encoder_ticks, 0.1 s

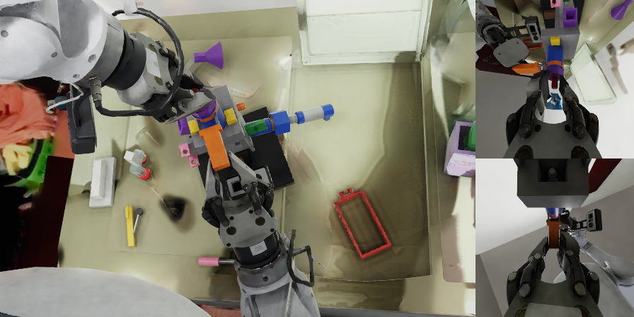R joints 78 87 -120 -83 87 -8 71, 301 -23 257, 66 25 71, -38 92 3, 19. L joints -71 -95 65 -111 131 24 12, 368 6 307, 12 -34 -93, 94 35 -1, 15. Camera 105 -205 847, 31 25 -92, 11 -97 -23
2940,3040,687,1099,3033,1955,2859,19,1243,962,2785,782,3536,2320,2181,15

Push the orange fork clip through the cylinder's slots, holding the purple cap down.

2953,3045,687,1107,3033,1957,2854,0,1243,962,2785,782,3536,2320,2181,14
